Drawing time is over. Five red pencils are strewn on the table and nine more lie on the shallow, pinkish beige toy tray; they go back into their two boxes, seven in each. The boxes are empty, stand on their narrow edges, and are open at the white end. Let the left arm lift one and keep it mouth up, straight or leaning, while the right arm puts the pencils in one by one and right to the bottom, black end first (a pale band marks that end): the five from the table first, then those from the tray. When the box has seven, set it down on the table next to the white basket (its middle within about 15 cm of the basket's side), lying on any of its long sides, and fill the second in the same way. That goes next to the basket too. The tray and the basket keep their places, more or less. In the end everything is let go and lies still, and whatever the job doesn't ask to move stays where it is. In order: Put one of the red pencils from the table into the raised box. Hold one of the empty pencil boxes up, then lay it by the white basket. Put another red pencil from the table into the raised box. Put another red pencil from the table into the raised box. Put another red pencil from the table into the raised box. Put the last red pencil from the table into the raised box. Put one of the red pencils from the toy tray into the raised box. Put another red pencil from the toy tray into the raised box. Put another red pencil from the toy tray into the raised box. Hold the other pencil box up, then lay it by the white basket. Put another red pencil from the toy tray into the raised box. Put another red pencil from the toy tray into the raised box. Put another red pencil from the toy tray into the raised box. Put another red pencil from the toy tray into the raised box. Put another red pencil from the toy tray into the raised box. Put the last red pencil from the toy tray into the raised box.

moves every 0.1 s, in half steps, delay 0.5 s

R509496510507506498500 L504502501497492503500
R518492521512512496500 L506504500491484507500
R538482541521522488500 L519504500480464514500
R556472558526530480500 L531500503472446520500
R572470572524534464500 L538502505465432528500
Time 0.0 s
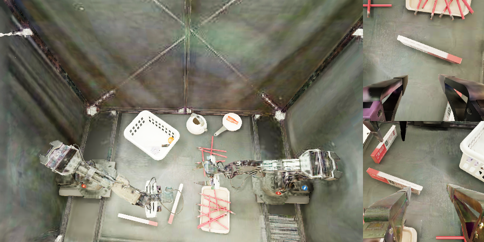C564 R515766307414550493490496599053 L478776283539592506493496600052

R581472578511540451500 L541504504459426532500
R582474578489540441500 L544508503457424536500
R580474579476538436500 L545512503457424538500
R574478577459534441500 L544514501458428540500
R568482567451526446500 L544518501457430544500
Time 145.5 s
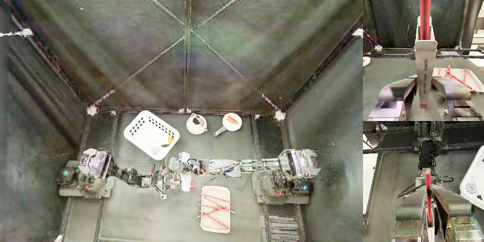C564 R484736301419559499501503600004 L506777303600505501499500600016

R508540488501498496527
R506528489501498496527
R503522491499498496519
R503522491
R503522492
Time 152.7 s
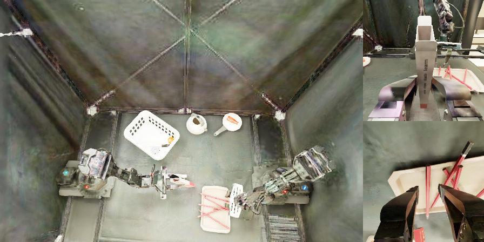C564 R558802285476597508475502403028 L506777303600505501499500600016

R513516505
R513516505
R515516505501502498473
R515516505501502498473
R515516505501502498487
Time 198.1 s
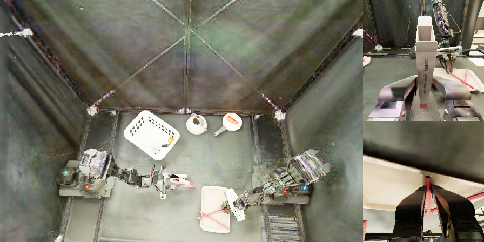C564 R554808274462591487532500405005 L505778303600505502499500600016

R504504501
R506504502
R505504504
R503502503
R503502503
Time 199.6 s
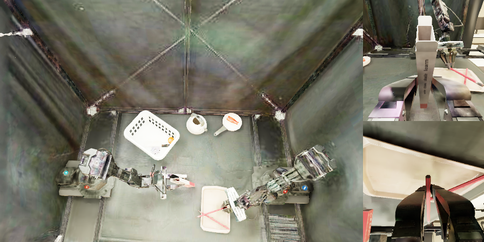C564 R552799274458590487526498404005 L505778303600505502499500600016

R404368531457558521497
R406370532453558519497
R415384531448562513497
R422396529443564510497
R429412526435568502497
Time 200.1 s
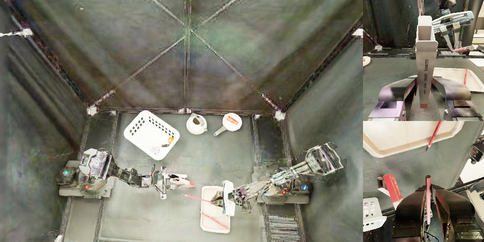C564 R534774280440579487483472406005 L505778303600505502499500600016

R436418524432570501497
R439424523428572500497
R441426523428572500497
R441426523426572499497
R443424524425572501497
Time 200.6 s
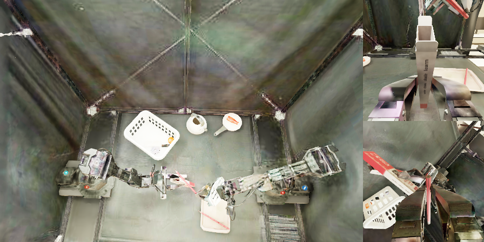C564 R516751285428569491448438441005 L505778303600505502499500600016

R442424526425570503497
R443422524426570505497
R443422524426568505497
R443420524426568505497
R444420525425566507497
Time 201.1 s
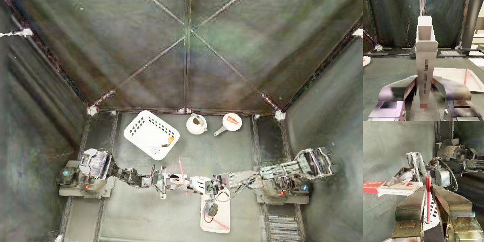C564 R504738289427568495432428517005 L505778303600505502499500600016

R446420527425566507497
R453434530433556508497
R458448534443548510497
R471476541463532508497
R481492542478520509497
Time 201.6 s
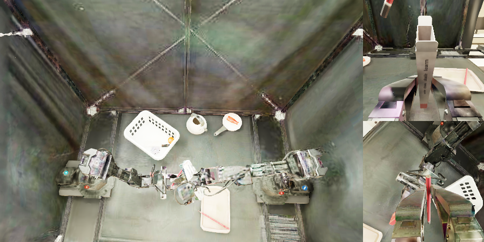C564 R491726292425566498461459582005 L505778303600505502499500600016

R489498536488510509497
R494502528495506507497
R500496519498504506497
R502488513
R502484511
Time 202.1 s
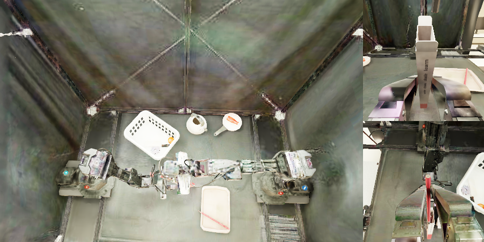C564 R482721297424564499496497600005 L505778303600505502499500600016

R502482511
R501482509
R503482510
R503482510
R502484505
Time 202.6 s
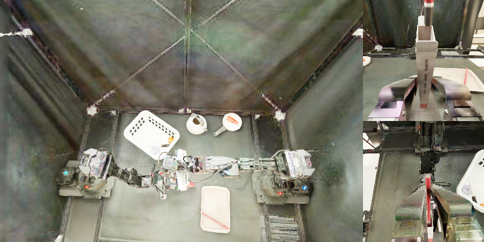C564 R481724300423563499499501600005 L505778303600505502499500600016

R504488501
R502490501
R502494501
hold
hold
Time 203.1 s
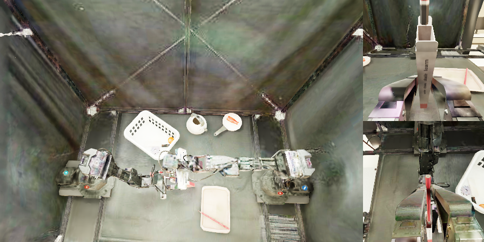C564 R481723301422563499500501600005 L505778303600505502499500600016

hold
hold
hold
R500504500
R500508500
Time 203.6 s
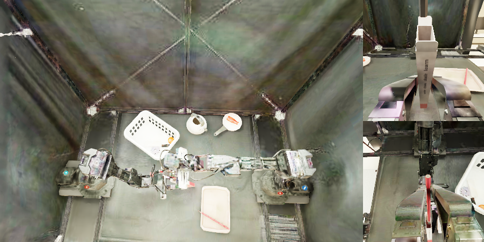C564 R481721302421561499500501600005 L505778303600505502499500600016

R503512499498500499497
R506516500
R508518501
R514526503
R519530500
R523546500498502499497
R526564499
R527588497
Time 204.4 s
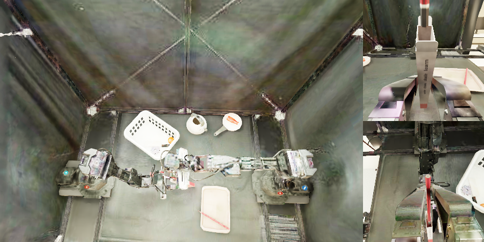C564 R482724302421562499500502600005 L505778303600505502499500600016

R527602495501500498497
R526604492
R525604490503498499497
R518580485
R514560486
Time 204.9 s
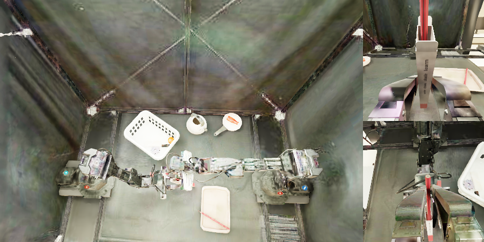C564 R486734302422562499501502600005 L505778303600505502499500600016

R507534487501496498527
R502522488501496498527
R500516489499498497519
R500512489
R501514490
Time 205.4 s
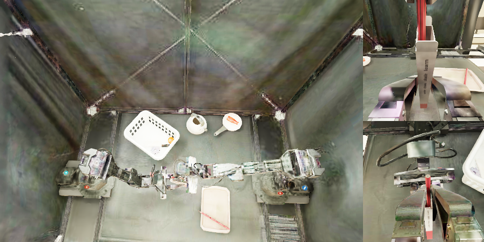C564 R492754302422562500501501600004 L505778303600505502499500600016

R500512489
R499510491
R500508494
R499504497
hold
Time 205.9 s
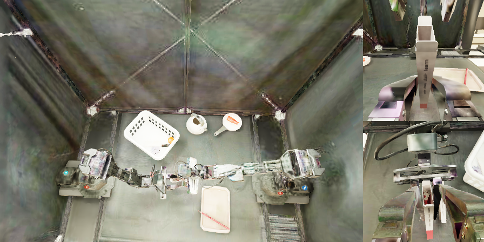C564 R492756302421562500500501600030 L505778303600505502499500600016

hold
hold
hold
hold
hold
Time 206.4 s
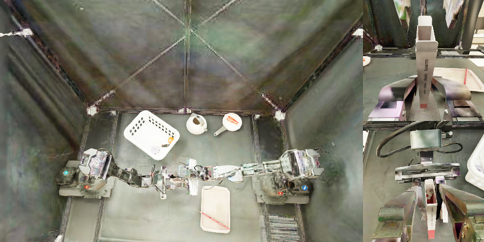C564 R492757301422562499499501600030 L505778303600505502499500600016

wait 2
R508488501
R516478502
R536460496506494500500
R552452491511490498500
R570470472526474492500
R579490458538460488500
R584520443553442483509
R585542435561432479509
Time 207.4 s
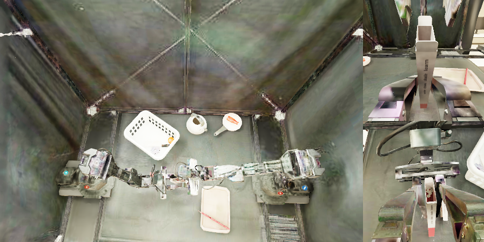C564 R494756301423563499499501600030 L505778303600505502499500600016

R586554431562424480509
R586556431562420480505
R586556433560418481506
R583558434560418481500
R580560435556418480500
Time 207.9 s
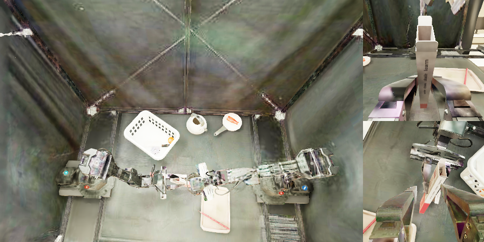C564 R509753293429570496470475592036 L505778303600505502499500600016

R579562439555416482500
R575564444554416481500
R575568446554416479500
R576570447552414478505
R576570447552412478505
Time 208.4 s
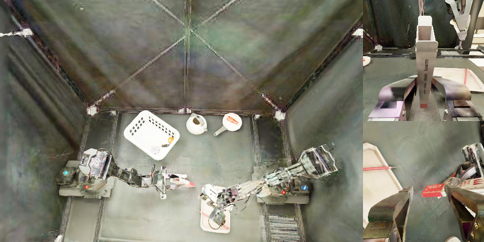C564 R527764277444583492421451536046 L505778303600505502499500600016

R573570450552414478500
R569570455552416478500
R554570466543434479500
R538568476537452479500
R519554488524474485500
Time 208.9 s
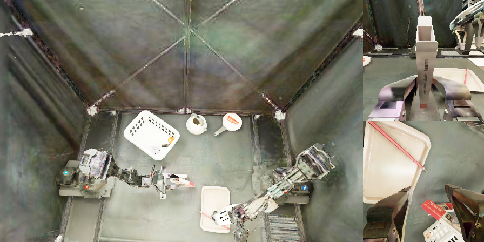C564 R542777264461592496417463459049 L505778303600505502499500600016

R508540496515488488500
R502520501508496494500
R499508502505498498500
hold
hold
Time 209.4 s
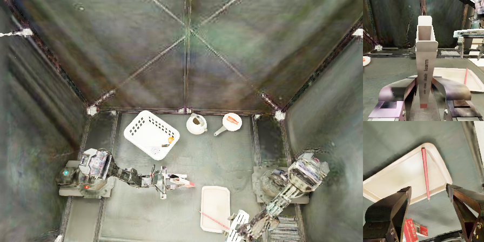C564 R554791255475596510447495416051 L505778303600505502499500600016

hold
hold
hold
hold
hold
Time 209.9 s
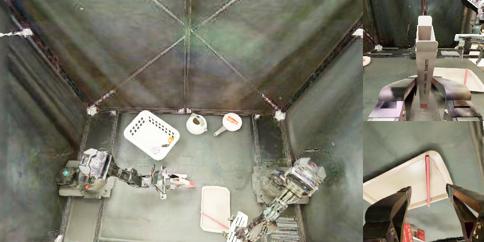C564 R555795255478597514449500414051 L505778303600505502499500600016

R503508499500498500470
R503512497500496500470
R504514499501498498482
R505516504
R507520505501500498500
R507518505
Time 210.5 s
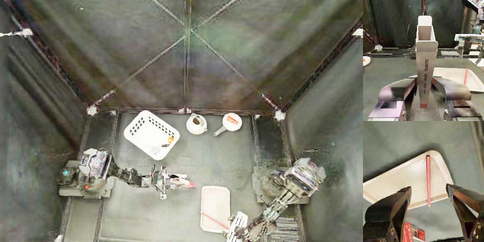C564 R555795255478596514449501414045 L505778303600505502499500600016

R508518507
R508520507501498498500
R509518505
R510520508
R510520508
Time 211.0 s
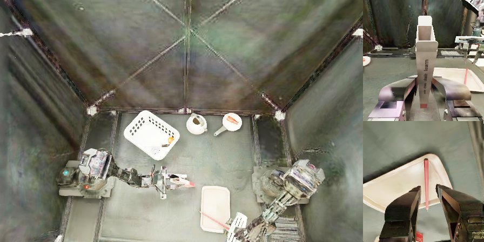C564 R555797254478597513451501413021 L505778303600505502499500600016

R510520508
R508518507
R508522507
R507522509
R507522509
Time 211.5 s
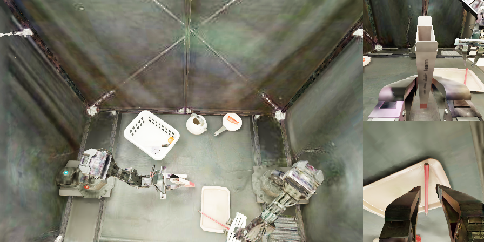C564 R555800254478597513452500412021 L505778303600505502499500600016

R507522509
R508522507
R507520509
R509518510
R509516510
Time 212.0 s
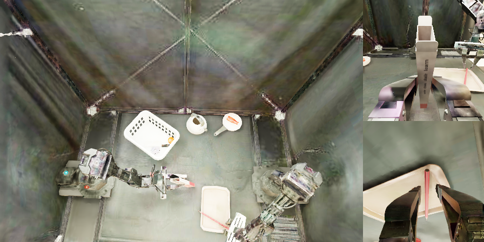C564 R555803254478597513452500412021 L505778303600505502499500600016

R509516510
R511516510501502498480
R511516510501502498480
R510516512501502498492
R511518510
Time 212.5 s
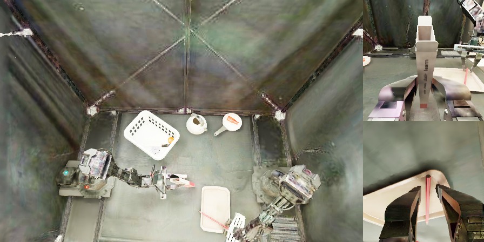C564 R555806254477597513452500412021 L505778303600505502499500600016

R511516510
R500500500500500500500
hold
R502504505
R501504503
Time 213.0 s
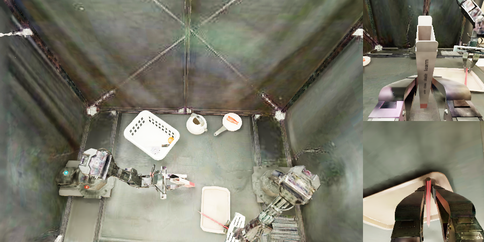C564 R555807254477597512453500412006 L505778303600505502499500600016

R503492503
R501480504
R490450509494514504496
R476422513487526508496
R453400526474552514496
R433390540464574519496
R418384551456588522496
R411384553453592526496
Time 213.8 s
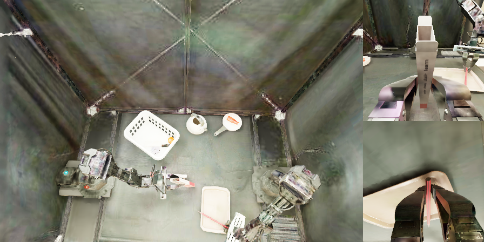C564 R556806254477596513453500412006 L505778303600505502499500600016

R408382554451592525496
R407380554451588525496
R407378554449586524496
R407380554448584526496
R404380555446582525496
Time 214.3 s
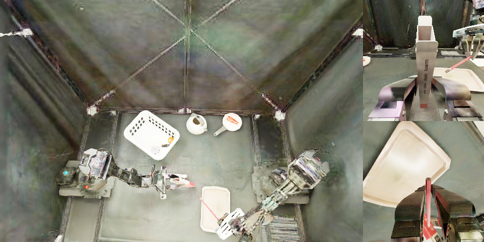C564 R544785260468595504420476445006 L505778303600505502499500600016

R403380557445580523496
R400382560443580522496
R397388561443578522496
R395390562441576522496
R394390564441574523496
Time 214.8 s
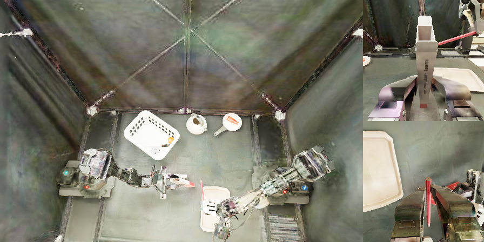C564 R524761271452587497414453517006 L505778303600505502499500600016

R395390567440568525496
R398390566440564525496
R409410565445554523496
R421428565452546521496
R446466557469530516496
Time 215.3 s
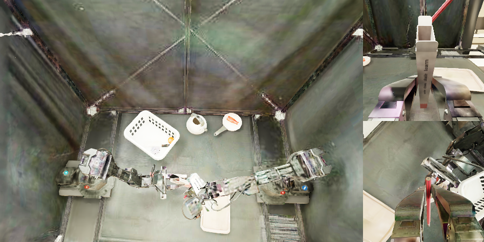C564 R502737283436576496451463579006 L505778303600505502499500600016

R462492552480518514496
R480504539490510509496
R491512531494506506496
R497510520
R499502515
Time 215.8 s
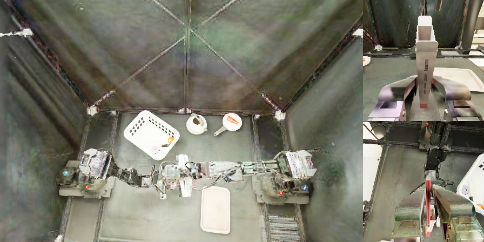C564 R483721295424565498493495600006 L505778303600505502499500600016

R500496513
R500494511
R500496511
R500496511
R501494509
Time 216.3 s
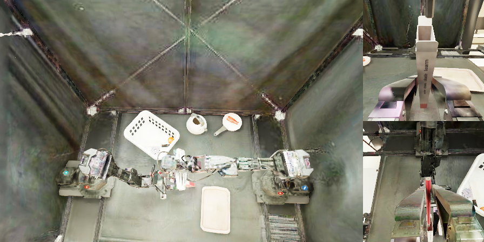C564 R479722300421562498498501600006 L505778303600505502499500600016

R502494507
R503494503
R502492501
R502494501
R502492501
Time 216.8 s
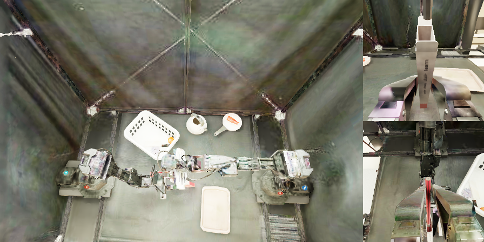C564 R479723301421562498499501600006 L505778303600505502499500600016

R502494501
hold
hold
hold
hold
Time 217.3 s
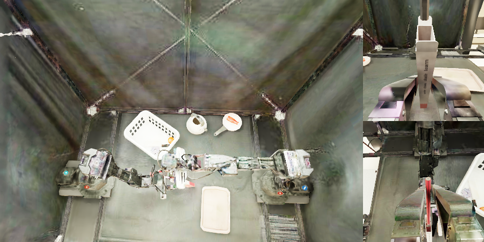C564 R479723302421561499499502600005 L505778303600505502499500600016

R501502498
R503504499
R504510499
R507518498
R511524500
R515524499
R518532498
R522538499
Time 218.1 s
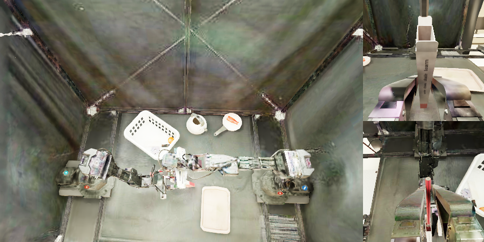C564 R479722302421561499499502600005 L505778303600505502499500600016

R523558500
R526576499
R527594501
R527602501
R527604501501500498496
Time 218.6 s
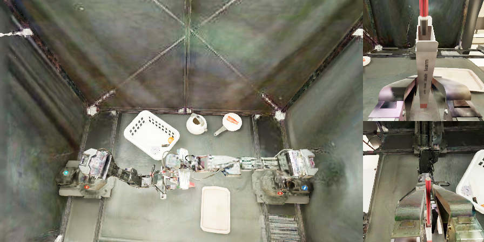C564 R482727302421561499500502600005 L505778303600505502499500600016

R527602503
R523580502499502496496
R516558502
R508536501499500497526
R504522499499500497526
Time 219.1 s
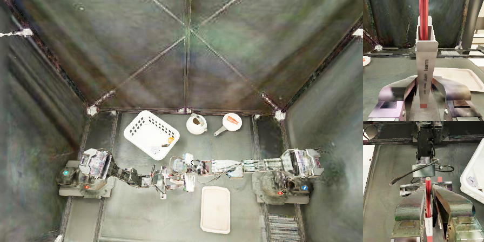C564 R488744302421561498499502600005 L505778303600505502498500600016

R502516501501500498518
R502516501
R500514500
R501514498
R501512498
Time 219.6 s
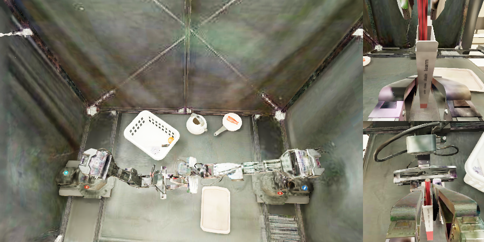C564 R492755302421561498500502600020 L505778303600505502498500600016

R501512498
R500508500
R498506499
hold
hold
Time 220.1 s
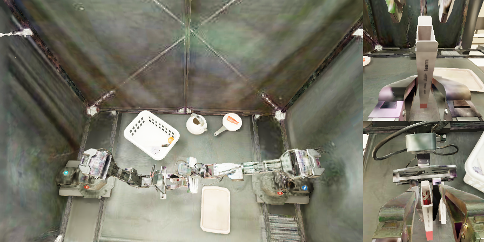C564 R492756302421561499500502600030 L505778303600505502498500600016

hold
hold
hold
hold
hold
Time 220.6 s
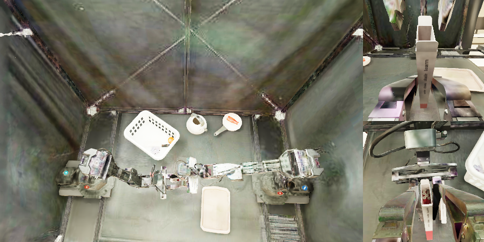C564 R492757302421562499500502600030 L505778303600505502498500600016

R508488501
R517478500
R542456500499500497500
R566444500
R600448500500500489506
R625462500500500483506
R646482497499502478508 L501498503499500504490
R657496494500502477506 L500494506497500508490
R661506494502500475509 L500484511494500517490
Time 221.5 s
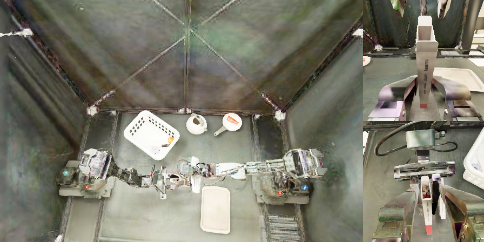C564 R496753302422563499500502600030 L505778303600505501499500600016

R663508490502498475506 L501480520489498526490
R651510492500498481508 L501476526487496531490
R640512495502496484505 L503470527486494533490
R603512496502496488505 L506466525483494534490
R572514496501498492500 L505466523483496534490
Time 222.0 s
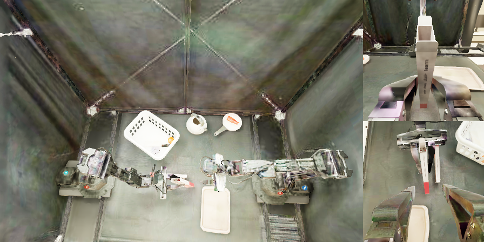C564 R525746302430572499502503600042 L505778303600509501499500600016

R537512496500498494500 L503468527485494537490
R516512497 L505466527487494538490
R503512497 L506464525487494538490
R501512498 L504464525488496538490
R501510498 L505462523488496538490
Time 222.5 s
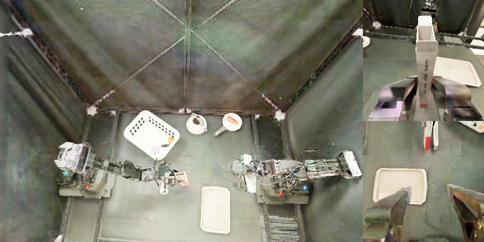C564 R554745301438578499501502600052 L505774307594534501495511599016

R501512498 L505462521488496540490
R501510498 L505462523490496541490
R500506500 L504468525491496543490
L503470527490496545490
L503472527490494545490
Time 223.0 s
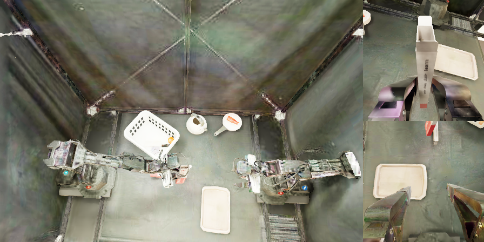C564 R558745301438578499501502600052 L505770312578562499487518598016

L504484531491494550490
L502500535491494554490
L502534543489492562490
L499562551488490568490
L498588559487488572490
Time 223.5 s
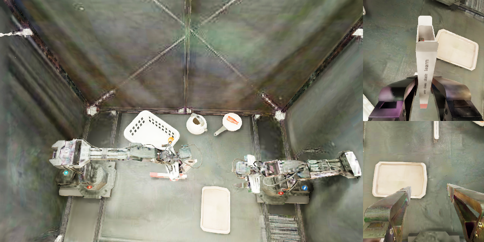C564 R558747301439580499501502600052 L504763316554584494478520595016

L497596561487486572490
L497600561488488564490
L499598557490490558490
L499588544492492542490
L499580533494494528490
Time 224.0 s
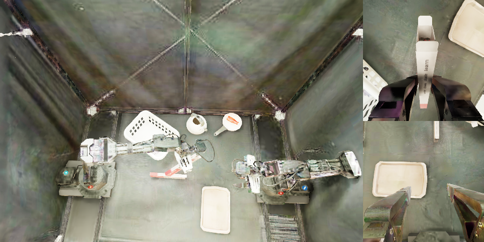C564 R558747301440580499500502600052 L504771324510599488465514593016

L502562518498496512490
L503552510
L504534506
L502524505
L499514502
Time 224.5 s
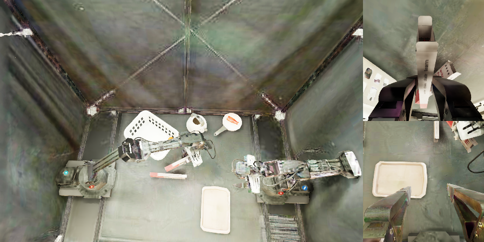C564 R558747301440580499500502600052 L503796335467592480455504589016

L497510501
L497508501
L497508501
L497506501
L497506501
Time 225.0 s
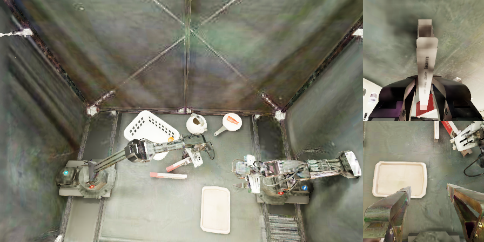C564 R558747301440580499500502600052 L504806336464591479454503589016

L499506502
L499504504
L499506502
L497506501
L497506501500500500514
L497506501500500500513
L497504501499500502509
L499494502
L499494502
L503492503
L503482503
